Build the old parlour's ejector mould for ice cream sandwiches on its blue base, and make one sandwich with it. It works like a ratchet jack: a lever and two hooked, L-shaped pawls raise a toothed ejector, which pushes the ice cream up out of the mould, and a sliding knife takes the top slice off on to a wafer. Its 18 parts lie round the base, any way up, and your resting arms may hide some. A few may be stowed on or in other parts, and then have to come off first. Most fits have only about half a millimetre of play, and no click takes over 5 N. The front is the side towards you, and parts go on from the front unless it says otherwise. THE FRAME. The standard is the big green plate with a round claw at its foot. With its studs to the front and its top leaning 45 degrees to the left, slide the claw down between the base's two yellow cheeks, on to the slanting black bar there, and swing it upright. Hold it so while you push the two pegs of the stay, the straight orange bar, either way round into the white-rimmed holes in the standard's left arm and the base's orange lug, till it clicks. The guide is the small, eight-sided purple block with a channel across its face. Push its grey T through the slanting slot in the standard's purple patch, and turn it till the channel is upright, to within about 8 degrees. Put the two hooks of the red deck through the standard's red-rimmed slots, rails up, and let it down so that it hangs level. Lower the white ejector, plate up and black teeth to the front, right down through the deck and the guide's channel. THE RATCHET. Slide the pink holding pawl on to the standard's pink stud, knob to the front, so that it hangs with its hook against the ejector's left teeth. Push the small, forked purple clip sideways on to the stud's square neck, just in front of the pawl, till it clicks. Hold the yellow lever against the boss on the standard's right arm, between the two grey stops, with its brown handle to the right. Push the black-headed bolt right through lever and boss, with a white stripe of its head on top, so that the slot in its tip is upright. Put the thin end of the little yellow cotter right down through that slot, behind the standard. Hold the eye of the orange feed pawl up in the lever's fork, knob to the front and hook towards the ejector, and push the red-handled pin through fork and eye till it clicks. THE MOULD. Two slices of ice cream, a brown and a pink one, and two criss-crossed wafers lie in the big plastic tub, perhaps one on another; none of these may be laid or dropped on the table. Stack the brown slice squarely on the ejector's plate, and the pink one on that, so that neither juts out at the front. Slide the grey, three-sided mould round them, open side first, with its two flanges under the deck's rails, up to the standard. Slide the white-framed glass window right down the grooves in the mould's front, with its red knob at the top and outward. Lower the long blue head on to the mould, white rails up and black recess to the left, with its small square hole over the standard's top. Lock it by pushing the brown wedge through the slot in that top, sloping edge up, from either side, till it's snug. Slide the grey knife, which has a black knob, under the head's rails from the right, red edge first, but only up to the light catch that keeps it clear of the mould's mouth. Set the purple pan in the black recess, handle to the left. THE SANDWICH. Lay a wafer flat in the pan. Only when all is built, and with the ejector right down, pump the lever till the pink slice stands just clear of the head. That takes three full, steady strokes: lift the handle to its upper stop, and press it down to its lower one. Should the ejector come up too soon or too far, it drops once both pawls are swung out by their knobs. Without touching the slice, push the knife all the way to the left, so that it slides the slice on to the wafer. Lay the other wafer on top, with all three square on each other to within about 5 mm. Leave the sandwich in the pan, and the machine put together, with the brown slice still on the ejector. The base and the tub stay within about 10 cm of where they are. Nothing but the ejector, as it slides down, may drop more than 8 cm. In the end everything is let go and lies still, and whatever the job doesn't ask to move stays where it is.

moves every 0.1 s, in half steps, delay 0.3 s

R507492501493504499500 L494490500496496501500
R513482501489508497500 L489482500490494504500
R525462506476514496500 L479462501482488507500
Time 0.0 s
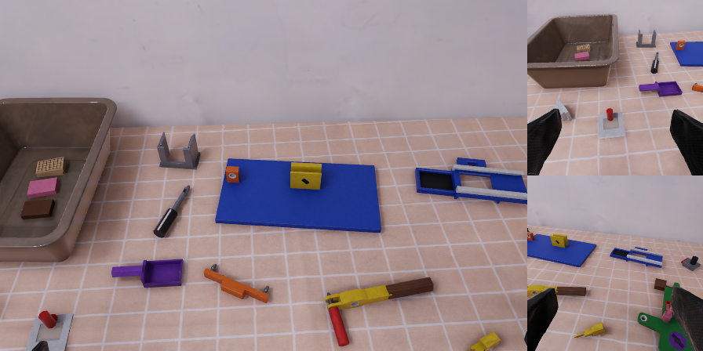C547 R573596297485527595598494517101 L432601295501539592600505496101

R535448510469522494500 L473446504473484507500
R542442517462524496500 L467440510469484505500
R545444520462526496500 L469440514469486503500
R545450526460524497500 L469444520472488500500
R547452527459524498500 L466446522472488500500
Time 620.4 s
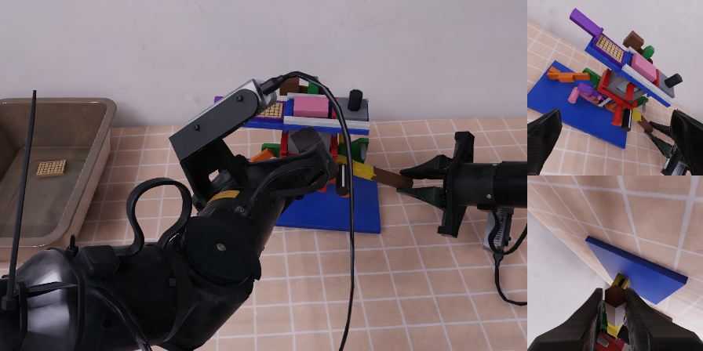C547 R548619361433553552474549417018 L501585339523543587582443507100

hold
R499500504
R501500501503498497490 L493488524504502501460
R504502499500500497490 L487478547508502503460
R503502500500500497514 L471464579513504504475
R503502500500500497511 L461454600516506507495
R503502500501500496507 L454456599515508510500
R507504501504498493500 L453462589514508511500
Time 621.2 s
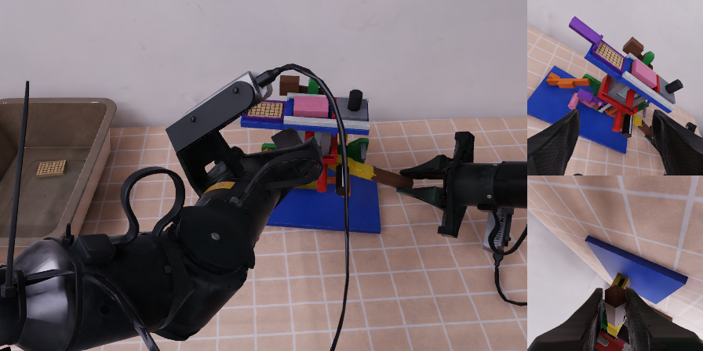C547 R548619361432552552474549417019 L500584343523541588582443506064

R516500499506498492500 L451470576510506513500
R521496496506498492500 L450476566508504511500
R534480483506496492500 L446478562507504513500
R543462472509492489500 L442480560506504514500
R533444470519480479500 L427488563503502517500
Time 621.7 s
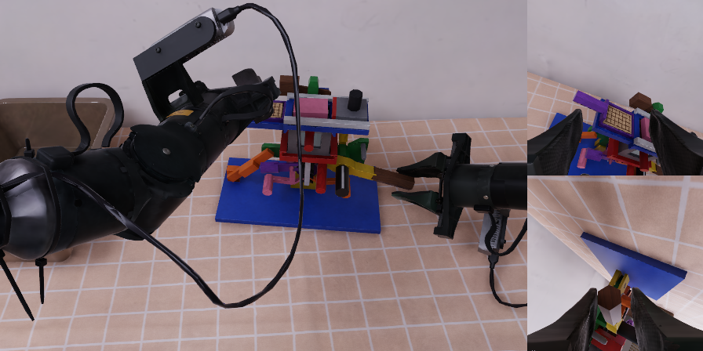C547 R547619360431552551472547416028 L489577361523535591586449498061

R517438475526472472500 L413496566501500521500
R493434484537460461500 L389516567496498527500
R479430496547450454500 L374530566490498530500
R472426505555446448500 L360544557486498531500
R467424507558444445500 L354552549481496532500
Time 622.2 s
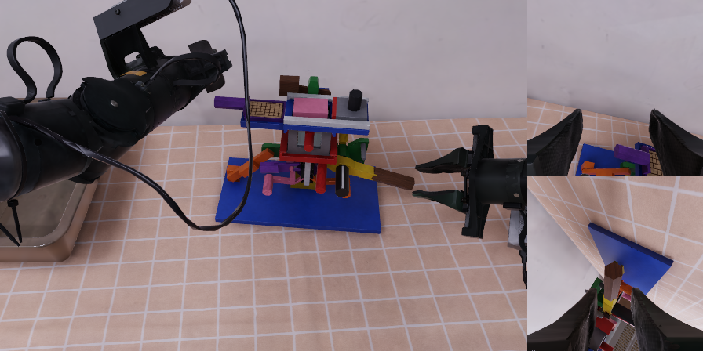C547 R552612355431554549485555418028 L474575374519536592592460496061

R469420505560446444500 L348556534477496531500
R474418508561448445500 L347558525477494528500
R479416510563452444500 L344558510476492527500
R483416511565454444500 L343556503473492527500
R486422511564454442500 L356568491470492521500
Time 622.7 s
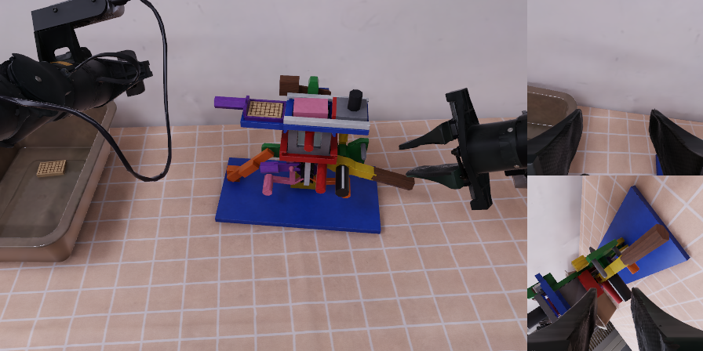C547 R544599355431559541531576443028 L444586384507550587598480503061

R487430513563454441500 L369578481469492517500
R489444514560454438500 L401596474467492510500
R490454515560452438500 L428608470467494504500
R491458520560452438500 L455608469470496501500
R491456523558452440500 L468604467472496497500
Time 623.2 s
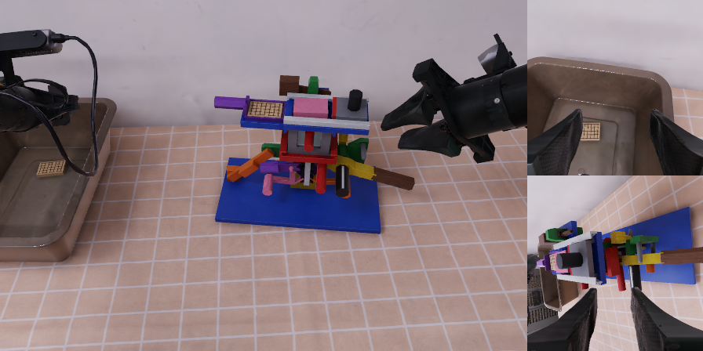C547 R537587354437567540569571489028 L415601382494566575599497511061

R491450525558454440500 L479568476482498498500
R491446528560456441500 L487536484490498499500
R491440531561456442500 L492510494
R491434534561456442500 L492502497
R497442528547472462500 L492502497
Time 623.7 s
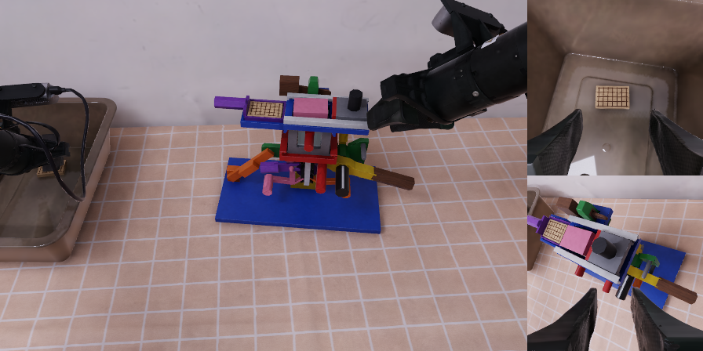C547 R533583355449576541585538536028 L407620377492579561599500513061

R504454524533486479500 L493502499
R508466520520496492500 L494502497
R508466520518500496500
R507464518517500497500
R507466518517500497500
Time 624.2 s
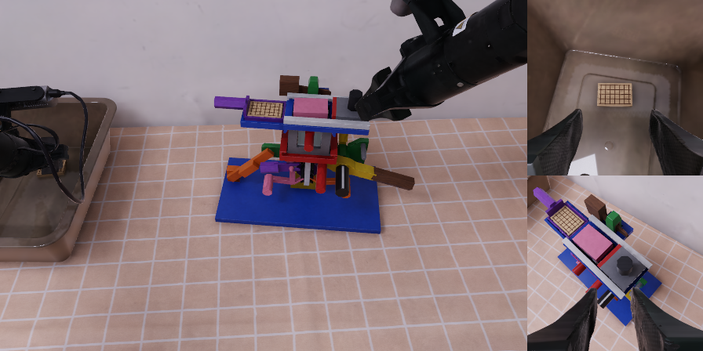C547 R530579356459578547579505561028 L407621376492579561599500513061

R506470514514500497500
R504478510510500499500
R503488506
R501496501
hold
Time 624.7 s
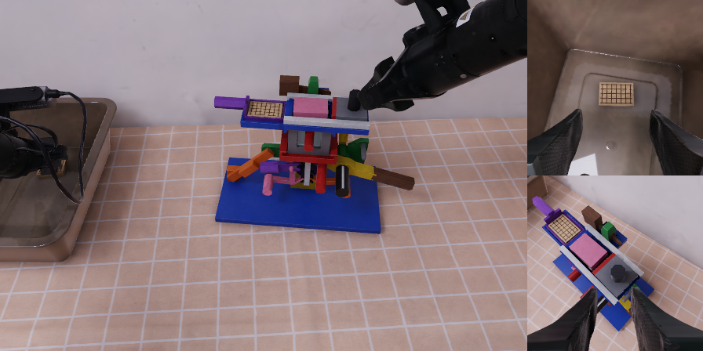C547 R531576358460576551579501561028 L406621376492579560599500513061

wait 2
R494510506
R490518513
R486526517
R484532518
R484534518
R486530514
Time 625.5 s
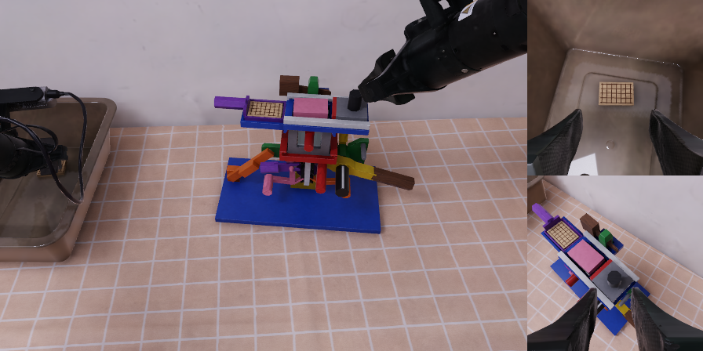C547 R531575360460574554579499561028 L406621376492579560599500513061

R490524510
R489524508
R487524510
R486526511
R487526510
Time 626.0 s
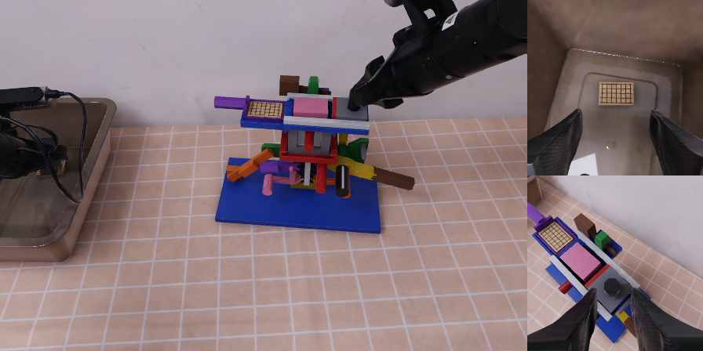C547 R529578363460574554579499561028 L406621376492579560599500513061

R490522507
R493518504
R494514503
R494514503
R493514501497500500480
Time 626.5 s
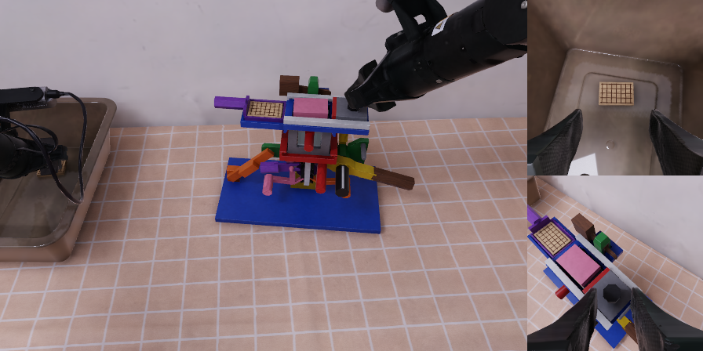C547 R528580364460574554579499561028 L406621376492579560599500513061

R494516500497500500480
R496514501497500500491
R497516497
R497516497
R500516497
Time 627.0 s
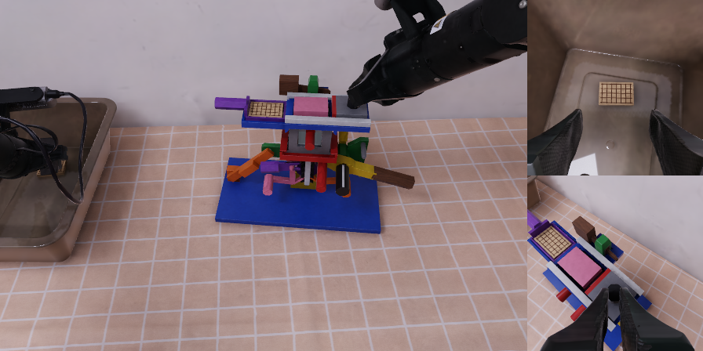C547 R528580365460573555579498561008 L406621376492579560599500513061

R499514496
R499514496
R500514497
R500512497
R499512496
R499512496
R499512496
R499512496
R499512496
R499512496
R499512496
R501508493497500500521
R503504492497500500521
R503506492497500500511
R503502492
R501488499
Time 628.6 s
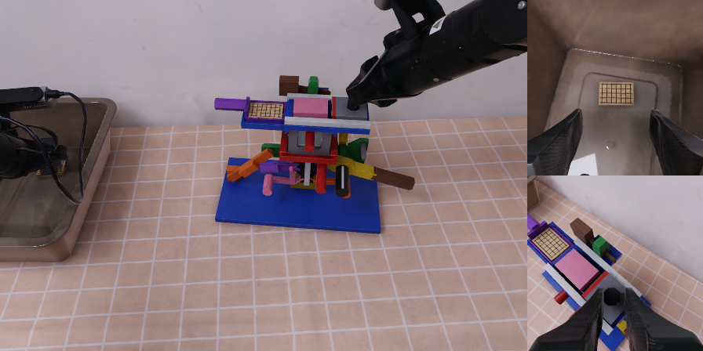C547 R528580365460573555580498561022 L406621376492579560599500513061

R499482504
R499484504504500501500
R497484506503498500500
R497480506
R496480504
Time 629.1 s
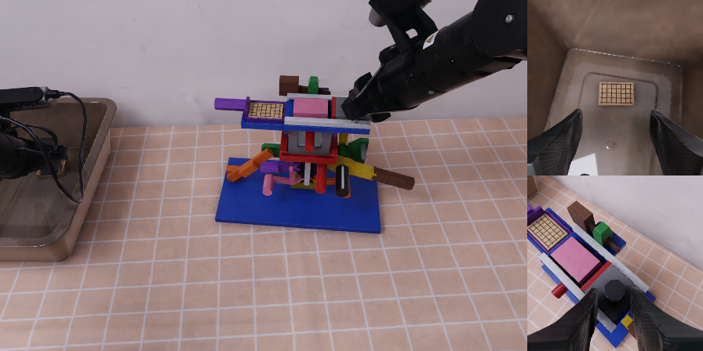C547 R527585364461576552579500561028 L406621376492579560599500513061

R499482501
R500482500
R501480501
R500480500
R500482500
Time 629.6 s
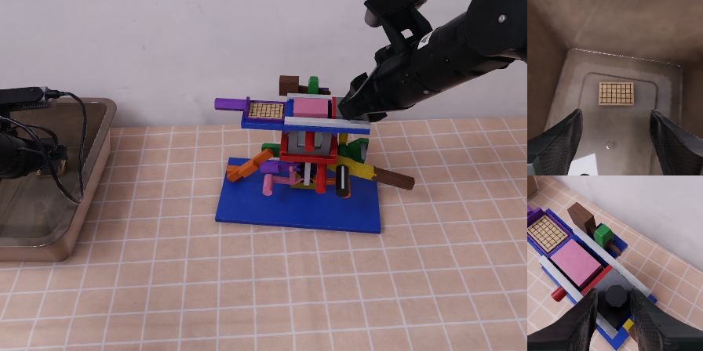C547 R527585365460576551579500562028 L406621376492579560599500513061

R501482501
R501482501
R501484501
R501486501
R501488501
R501490501
R500490500
R500492500
R500496500
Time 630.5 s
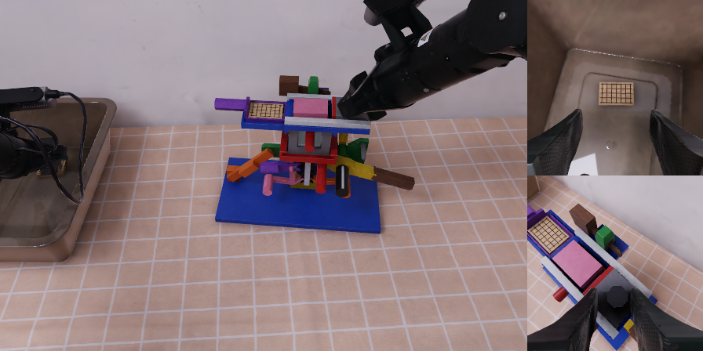C547 R526585365460576551579500562028 L406621376492579560599500513061

hold
hold
hold
R501500501501500499480
R503500503501500499480
R503500503501500499491
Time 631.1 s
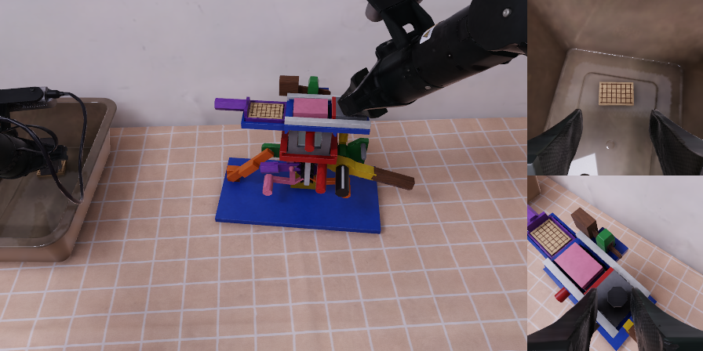C547 R526584365460576552579499562028 L406621376492579560599500513061

R501500501500500500493
R500502503500500500493
R499502501500500500493
R499500501
hold
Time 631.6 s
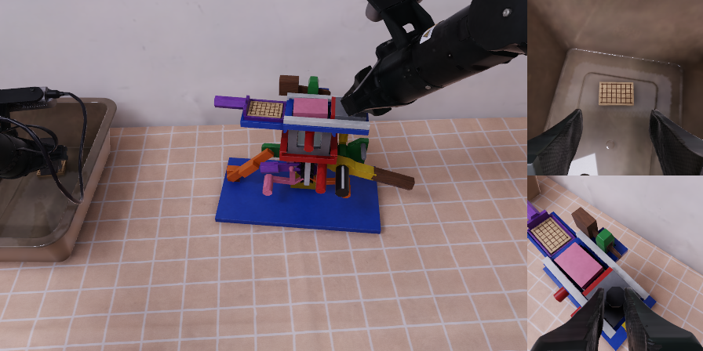C547 R527583365460576552579499562016 L406621376492579560599500513061

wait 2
R493500501
R484500504
R479500504
R475500506
R473502504
R469502503
R470502504
R472500505
R470500504
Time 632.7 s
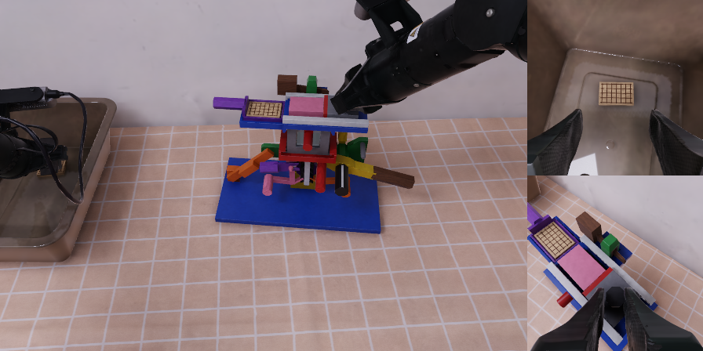C547 R523583365461576552579498562016 L406621376492579560599500513061

R473500504
R473500504
R473500504
R480502503
R484502504
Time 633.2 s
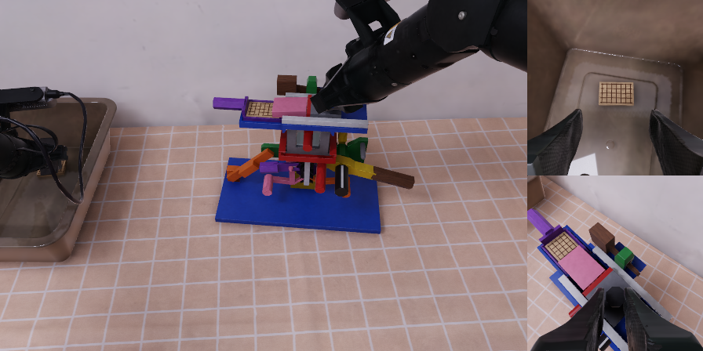C547 R518583366461576552579498562016 L406621376492579560599500513061

R484502504
R484502504
R483502503
R483500503
R484502504
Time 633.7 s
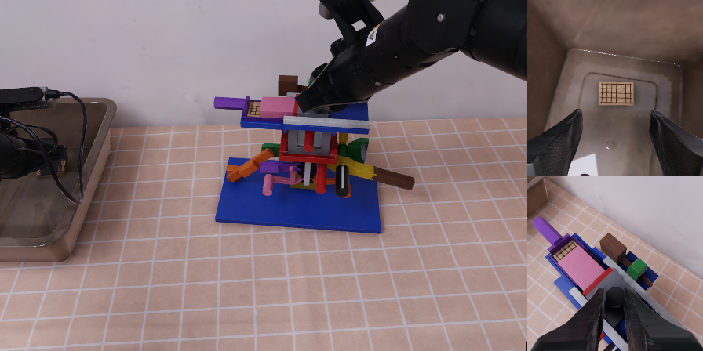C547 R514583366460576552579498562016 L406621376492579560599500513061

R489502503
R494502503
hold
hold
hold
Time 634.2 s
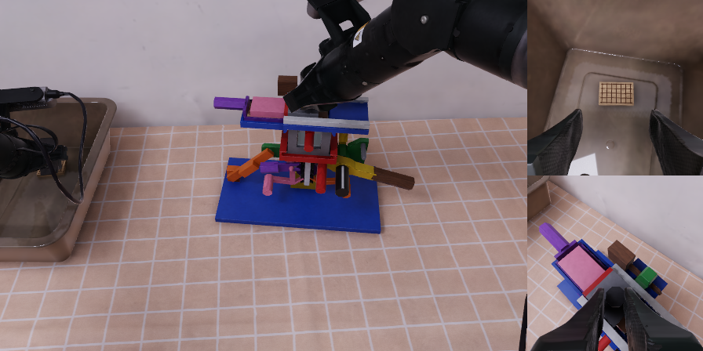C547 R512583367461576552579498562016 L406621376492579560599500513061

R497502503
R494502503
R493502501
R493500501
R494500500
R492500500
R492502500
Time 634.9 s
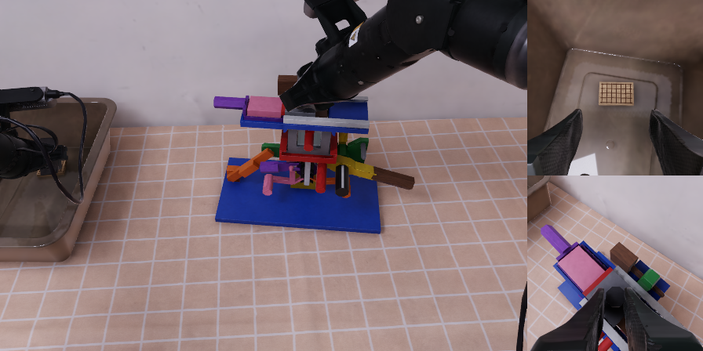C547 R511583367461576552579498562016 L406621376492579560599500513061

R494502500
R496500499
R496500499
R496500499
R496500499
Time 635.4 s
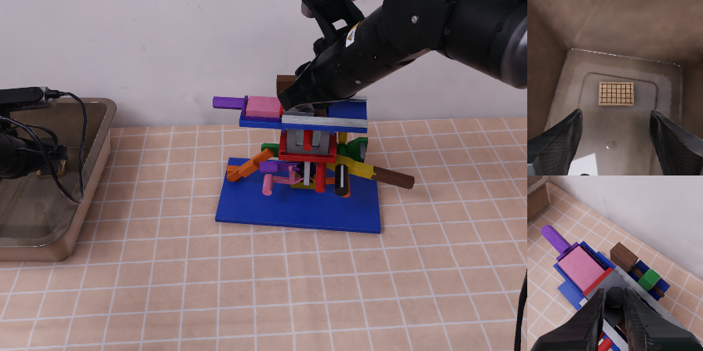C547 R510583367461576552579498561016 L406621376492579560599500513061

R496500499
R496502499
R496502499
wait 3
R494500500
R494500500
R493500501
R492500500
R493500499
R493500499
R493500499
R493500499
R493500499
